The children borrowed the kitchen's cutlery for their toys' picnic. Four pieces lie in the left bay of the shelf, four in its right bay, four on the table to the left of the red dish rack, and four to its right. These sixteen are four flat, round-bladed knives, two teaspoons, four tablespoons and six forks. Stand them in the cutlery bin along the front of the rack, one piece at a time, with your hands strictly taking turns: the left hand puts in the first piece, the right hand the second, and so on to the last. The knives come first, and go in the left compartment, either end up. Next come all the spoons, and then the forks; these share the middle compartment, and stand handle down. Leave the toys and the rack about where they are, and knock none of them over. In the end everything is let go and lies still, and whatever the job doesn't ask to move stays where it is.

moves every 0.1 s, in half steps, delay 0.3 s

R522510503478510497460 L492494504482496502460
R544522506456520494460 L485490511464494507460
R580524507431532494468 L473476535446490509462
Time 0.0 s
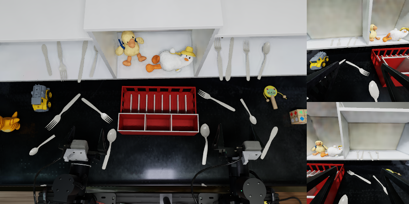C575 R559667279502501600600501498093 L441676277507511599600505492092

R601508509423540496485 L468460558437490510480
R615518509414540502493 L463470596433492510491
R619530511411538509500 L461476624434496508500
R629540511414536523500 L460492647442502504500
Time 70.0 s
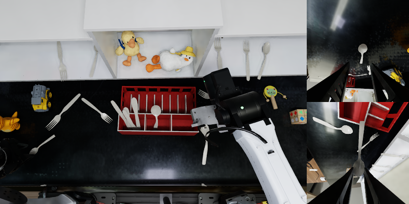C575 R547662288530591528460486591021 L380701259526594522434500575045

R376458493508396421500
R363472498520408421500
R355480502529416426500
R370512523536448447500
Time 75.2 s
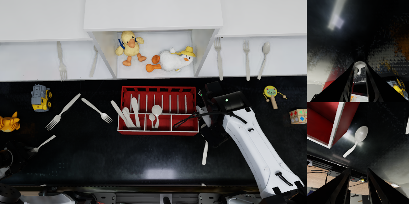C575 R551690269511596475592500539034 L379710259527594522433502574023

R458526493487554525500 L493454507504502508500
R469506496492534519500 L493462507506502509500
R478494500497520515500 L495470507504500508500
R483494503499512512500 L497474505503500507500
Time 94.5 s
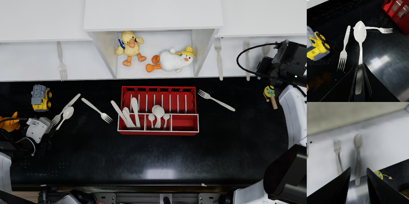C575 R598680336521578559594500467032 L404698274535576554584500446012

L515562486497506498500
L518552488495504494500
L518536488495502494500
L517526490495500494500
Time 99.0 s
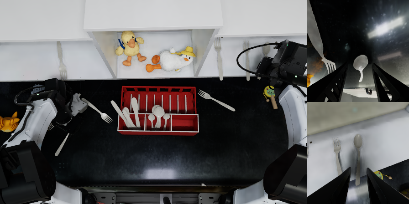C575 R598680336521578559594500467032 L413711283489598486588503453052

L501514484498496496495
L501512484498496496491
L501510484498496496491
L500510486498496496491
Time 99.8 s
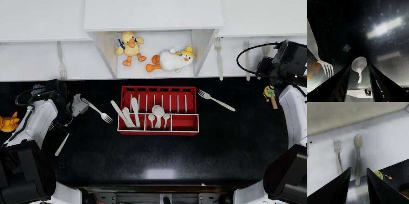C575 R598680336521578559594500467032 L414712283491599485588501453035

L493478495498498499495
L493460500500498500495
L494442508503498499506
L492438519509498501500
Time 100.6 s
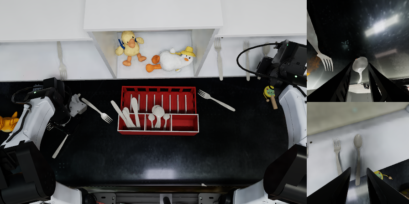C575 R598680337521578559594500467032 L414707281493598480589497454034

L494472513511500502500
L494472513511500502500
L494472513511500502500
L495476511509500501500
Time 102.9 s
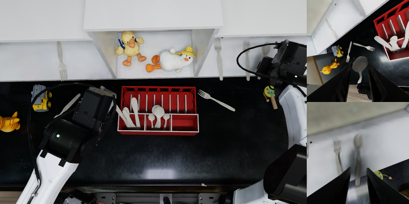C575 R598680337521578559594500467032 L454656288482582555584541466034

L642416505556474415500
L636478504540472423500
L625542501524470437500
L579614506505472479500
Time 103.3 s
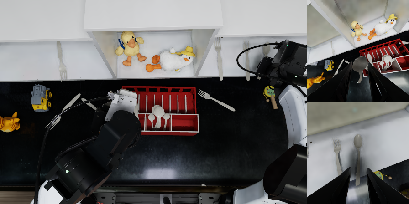C575 R598680337521578559594500466032 L480637290507556582596517480034

L542648509497476512500
L510634507496482519500
L502610501500488514500
L499600497500492510500
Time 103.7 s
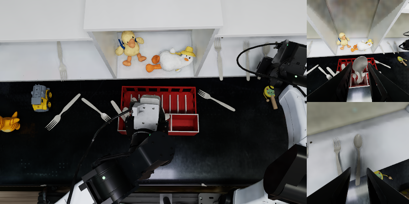C575 R598680337521578559594500466032 L497644290511545588599495490034

L500602493499494509500
L501608491498496511500
L501610488498496511500
L501606488498496511500
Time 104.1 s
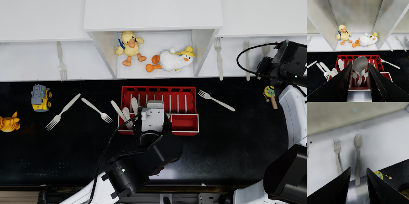C575 R598680337521578559594500466032 L497656291507544589600497494034

L499604487496496509500
L495578489496496509500
L494556491496498509500
L496538492499498509500
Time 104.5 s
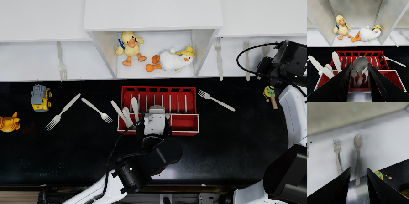C575 R598680337521578559594500466032 L498668290507544590600497494034

L496534492500498507500
L496536492500498507500
L496536492499498509500
L495530494497498508500
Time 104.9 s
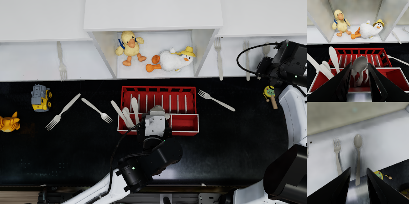C575 R598680337521578559594500466032 L498670290506545589600498494034

L497516498
L498506499
hold
hold
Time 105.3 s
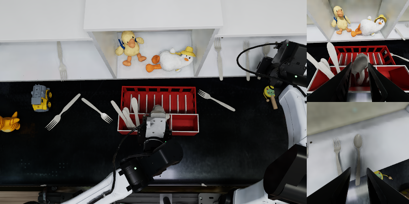C575 R598680337521578559594500466032 L497674289504546589600501494034

hold
hold
hold
R500520507500502500500 L500500500500500500514
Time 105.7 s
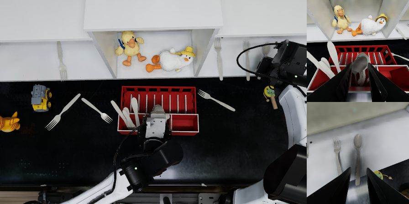C575 R598680337521578559594500466032 L497675289504545589600501495034

R503538514 L500500500500500500511
R503552514 L500482483500500500505
R502560508493502503500 L498466467
R499554502493502503500 L486430461502496494500
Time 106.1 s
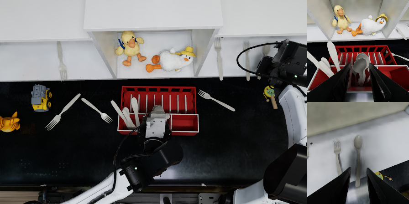C575 R599680339521576561594501466032 L497675289504545589600501495046

R498548499494502501500 L477386467509488484500
R497538493 L441358505513470470500
R495536489494502501500 L407356536513454463500
R494534484492502502500 L370392561507438458495
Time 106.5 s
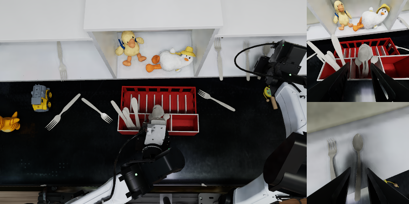C575 R599686341521576561594501466032 L494673282500550587599510495045

R494534484492502502500 L353422573503430456495
R494532484492502502500 L351464572495426451491
R492532483492502502500 L354492567491428443491
R494532484492502502495 L364522560488430436495
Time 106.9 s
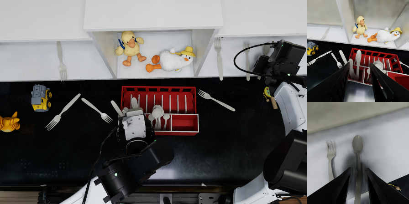C575 R600687342522576562594501466032 L474658290480549585597497525041

R495524487494502501495 L372548555485432434500
R495514494497502501491 L385576544478436434500
R496512492496500502491 L396590538474440431500
R497512491494500501491 L436614522461464440500
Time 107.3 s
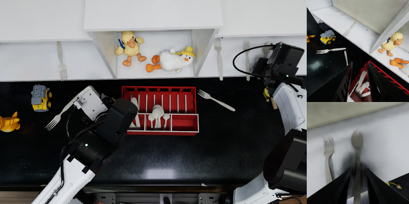C575 R600689341522577561594500465028 L446661300458562567573478565033

R496512492494500501491 L472632510452484446500
R496512492494500501492 L518632495446514458500
R498510492494500501493 L545622487447532468500
R498494489494500501495 L555588487457540478500
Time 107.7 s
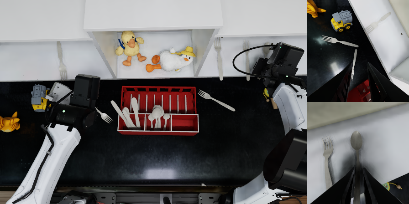C575 R600689341522576561594501465014 L429682303461584538544481588033

R498478489496500499495 L552564487467540485500
R496460485497500501495 L541528494481530489500
R495444482498500499506 L527508499491522492500
R496434485 L515496503496512492500
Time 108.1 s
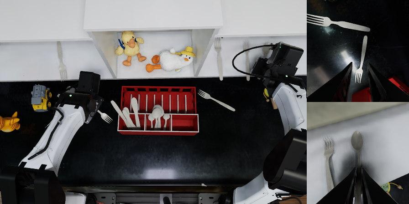C575 R599689341522577560594501465011 L434701300474595518553498585033

R497428493508500496500 L511496502496508495500
R501428506512500496500 L509494504499506494500
R505430511515500496500 L509494504499506494500
R504430515516498494500 L508494506501504496500
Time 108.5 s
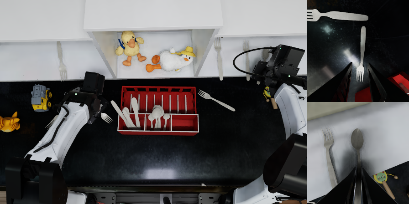C575 R598689335520582554593500464011 L436702299477596516558500581033

R503430517516498494500 L505494506
R503430517516498494500 L503494507
R504430515516498494500 L502496504
R503436517515498496500
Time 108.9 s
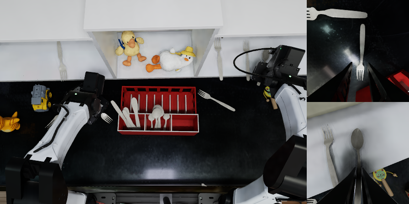C575 R598689335520582553593500464011 L437702299479597516560500580033

R504452515512498496500
R502476508507498497500
R498496503
R498502503
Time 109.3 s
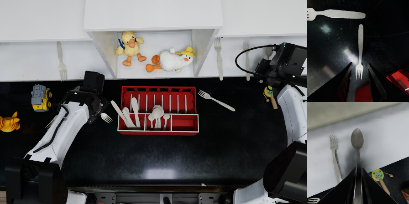C575 R598680336522578558593500464011 L437702300480597516560499580033

hold
hold
hold
hold
R493494478499478502500
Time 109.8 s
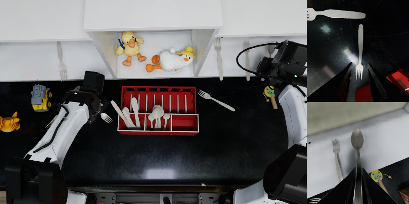C575 R598680336522578559594500465011 L437702300480597516560499580033

R483488454496454502500
R467488410497422501500
R455498375497398501500
R437522355503386499500
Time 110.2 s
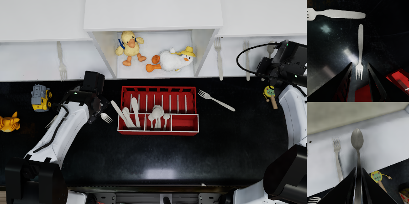C575 R598678335518578561596500472011 L438702300480597516560499580033

R422538352512380501500
R416566350511390502500
R419582357511402502500
R426598364506418502500
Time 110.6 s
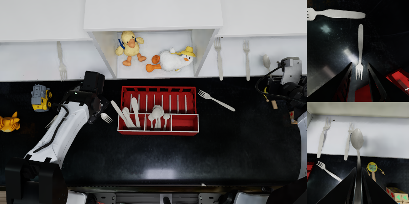C575 R594677313489578561598499518011 L438702300480597516560499580033

R432608369504430501500
R443604386502444501500
R449598402501454503500
R461586437501470506500
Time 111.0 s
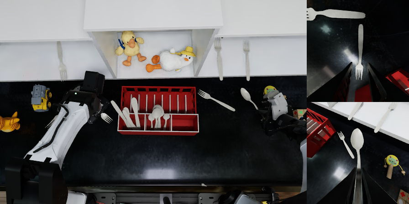C575 R585691291465578551583499556011 L438702300480597516560499580033

R468586461499482509500
R472572474497492512500
R470558472494496515500
R472540474494500515500
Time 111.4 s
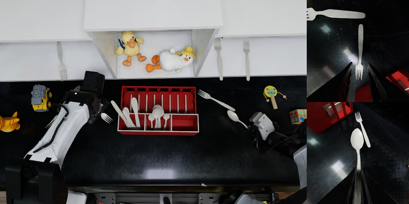C575 R583703281461579547571494570011 L438702300480597516560499580033

R471530475494500515500
R473522476493502517521
R473522476493502517521
R473522476491502516512
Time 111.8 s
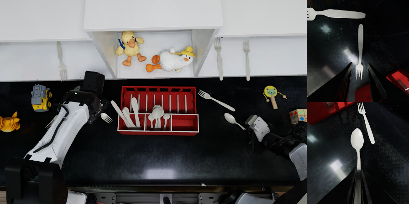C575 R582708281460579546569493572011 L438702300480597516560499580033

R474522475491502516500
R478518480494502513500
R486510488496502509500
R492472494
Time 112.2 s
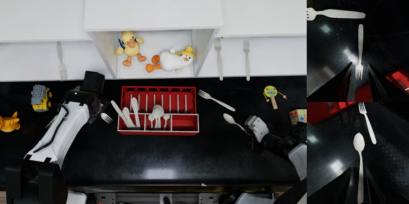C575 R581710280458579545570496572032 L438702300480597516560499580033

R495436497
R495418518483496486521
R502410547470492470521
R491442559448492445510
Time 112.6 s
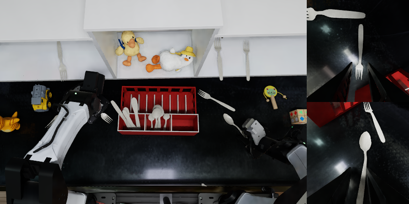C575 R576709275451578540570508571032 L438702300480597516560499580033

R486474556433498428500
R488502545435506414500
R500518539444514408500
R511520530461516412500
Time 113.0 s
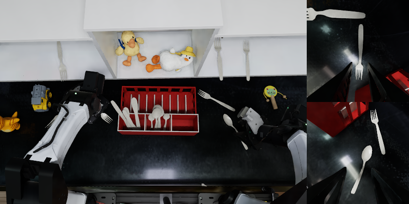C575 R570697282462591516561512578052 L438702300480597516560499580033

R517514529477514421500
R525502524492514444500
R527492521502510462500
R525484520506508477500
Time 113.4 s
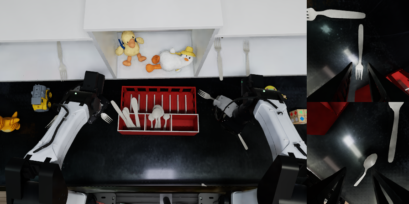C575 R564703286498599487564511576052 L438702300480597516560499580033

R520484521507504483500
R512484521506502487500
R511486520505502489500
R509488516504502491500
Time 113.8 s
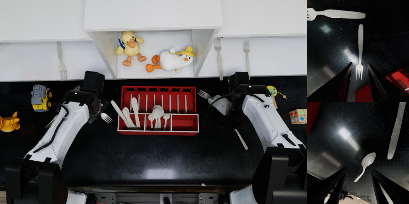C575 R566704286508599485568506573052 L438702300480597516560499580033

R504494508502500494500
hold
hold
hold
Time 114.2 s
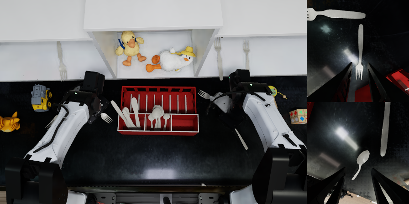C575 R567702288512598487569501572052 L438702300480597516560499580033

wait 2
R501490503502514501500
R503480509503528502500
R506492512503540502500
R506512512502546501500
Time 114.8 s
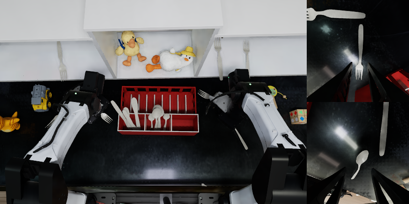C575 R567702288513598487570500572052 L438702300480597516560499580033

R506524502498536503500
R504524498498524503500
R502528497502514504500
R501538491502510504500
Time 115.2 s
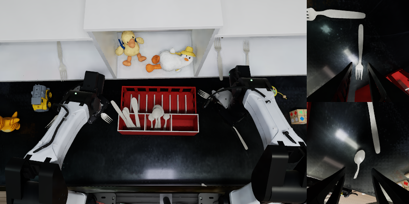C575 R568702290512598485581499559052 L438702300480597516560499580033

R501550484499506504500
R500556471492506504500
R501550474492504504500
R500542476494504505500
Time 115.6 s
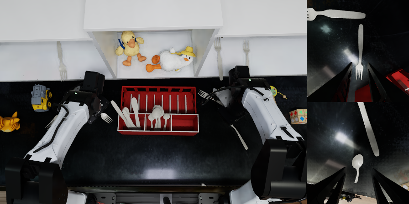C575 R568706292512598487583497556052 L438702300480597516560499580033

R500532478497504505500
R500526478497504505500
R502520480495504504500
R502516480494504505500
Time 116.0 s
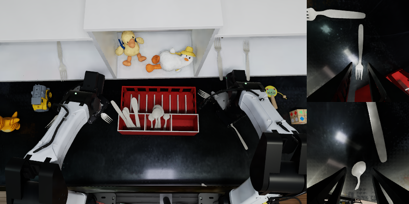C575 R568711291512598486583498556052 L438702300480597516560499580033

R501516481495504504495
R501514481497504505495
R501512481497504505491
R502510482495504504491
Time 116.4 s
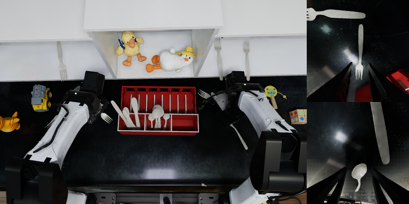C575 R568712290512598486583498556050 L438702300480597516560499580033

R501510484496502502491
R505510486497502501491
R505508486496502499491
R506508487496502499491
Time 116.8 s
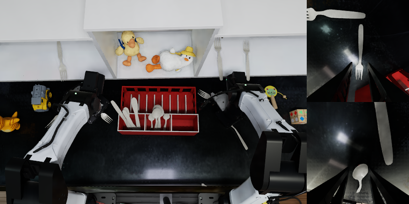C575 R567712290509599486584500555038 L438702300480597516560499580033

R506494492496502499495
R506478495496502499495
R506460502498502499495
R504444515504500498506
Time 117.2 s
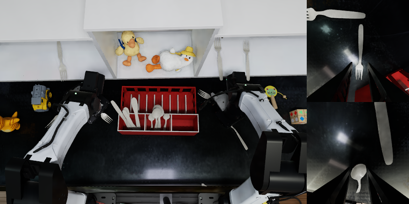C575 R567712290509599486584500555034 L438702300480597516560499580033

R505438528511500498500
R504436529513500499500
R504446527513500499500
R504456527516500499500
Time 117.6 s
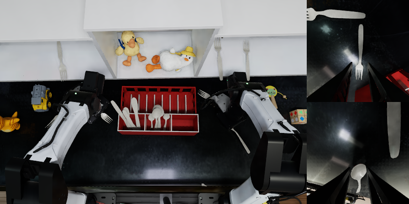C575 R568709287509597479584504554034 L438702300480597516560499580033

R503466524516500499500
R504466522513500499500
R505468521513500499500
R504468522513500499500
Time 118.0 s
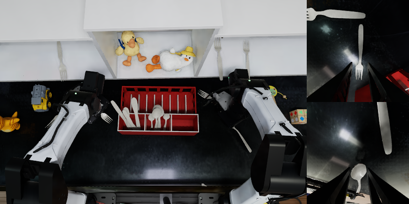C575 R568706287509597479584504554034 L438702300480597516560499580033

R504472519511500498500
R501482513507500500500
R501494503
hold
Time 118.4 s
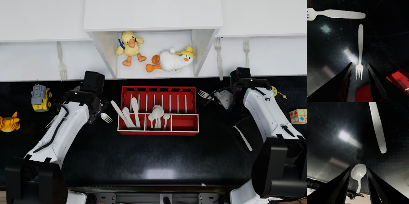C575 R568703290509598484584501554034 L438702300480597516560499580033

hold
R473476504508494491500
R447450510515490481500
R412416512534484472500
R389396516547482467500
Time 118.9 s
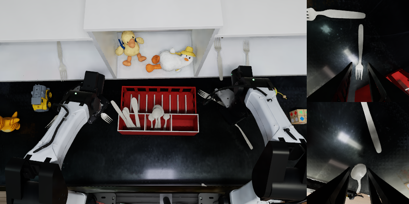C575 R568702290509598485584500554034 L438702300480597516560499580033

R384384513561488471500
R388382508566494478500
R392378506573500489500
R391374503579504498500
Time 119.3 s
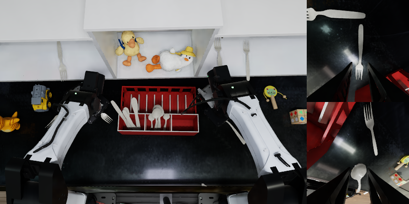C575 R549685292522597510574477563034 L438702300480597516560499580033

R392370499583510513500
R391366496584512526500
R390372490582522547500
R385378487581528563500
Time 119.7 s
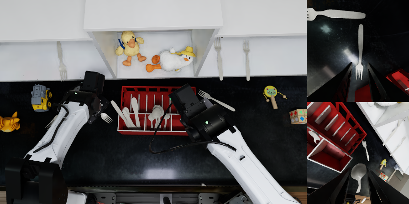C575 R528665290520586547570454554034 L438702300480597516560499580033

R397426495568544578500
R410470504553554589500
R444532515532558578500
R466578521517554563500
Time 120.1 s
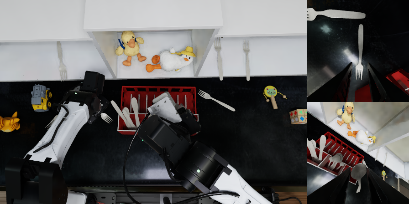C575 R506645288499561579588462530034 L438702300480597516560499580033

R483602518507540536500
R492606504503524517500
R497600493499514504500
R500598490499508497500
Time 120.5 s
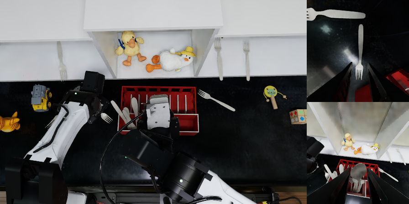C575 R497648291498548588600499503034 L438702300480597516560499580033

R500602490500504493500
R501604488500502490500
R502604487496502488500
R503600485496502488500
